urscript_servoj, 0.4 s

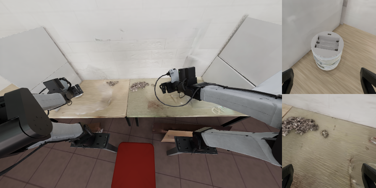R joints 20 70 37 -4 -3 -2, 338 -166 151, 73 33 -60, 41 -91 0, 98. L joints 37 71 26 13 -1 0, 284 514 121, 68 52 -53, 60 -80 -1, 97. Camera -87 -13 569, 63 4 -78, 4 -100 -2
servoj([0.3518, 1.2291, 0.6542, -0.0714, -0.0546, -0.0419]) # right
rq_move(1) # right
servoj([0.6412, 1.2381, 0.4514, 0.2311, -0.0115, 0.0010]) # left
rq_move(3) # left

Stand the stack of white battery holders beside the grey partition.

rq_move(0) # right
servoj([0.6449, 1.2483, 0.4691, 0.2074, -0.0094, -0.0057]) # left
rq_move(1) # left
